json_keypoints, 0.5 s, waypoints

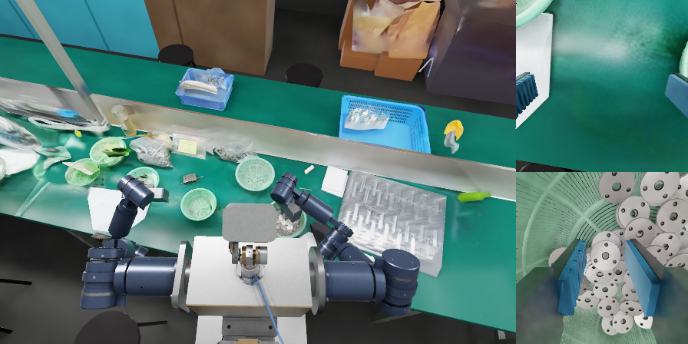R 378 -145 26, -5 -3 -100, -85 -53 5, 28. L 390 429 126, 27 -1 -96, 0 -100 1, 92. Camera -175 -12 1285, 53 0 -85, 2 -100 1
{"right": {"points": [383.7, -141.5, 145.6, 398.3, -132.2, 24.5, 358.0, -157.2, 27.0]}, "left": {"points": [358.0, 429.8, 241.5, 390.4, 373.2, 126.4, 390.0, 484.8, 125.5]}}

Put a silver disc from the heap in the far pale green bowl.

{"right": {"points": [383.5, -141.7, 142.6, 394.2, -134.8, 21.8, 362.0, -154.9, 23.8]}, "left": {"points": [357.9, 429.6, 241.5, 390.4, 373.0, 126.3, 390.0, 484.7, 125.5]}}
